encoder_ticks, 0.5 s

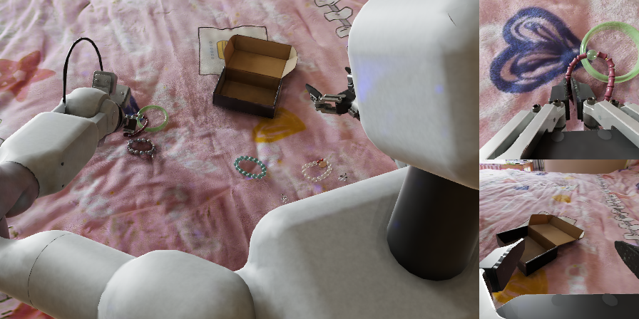R joints -79 77 31 115 12 -22 -6, 535 -200 156, 94 17 -28, 17 -98 0, 100. L joints -10 -48 72 -70 -83 30 -5, 664 236 9, 48 -16 -86, -47 -88 -10, 6. Camera -133 220 1021, 51 -17 -84, -33 -94 -1
1154,2922,2404,3353,2179,1800,1975,100,1935,1503,2870,1251,1104,2385,1996,6

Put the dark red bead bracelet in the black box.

1154,2922,2404,3353,2179,1800,1975,100,1910,1525,2859,1212,1090,2418,1985,0
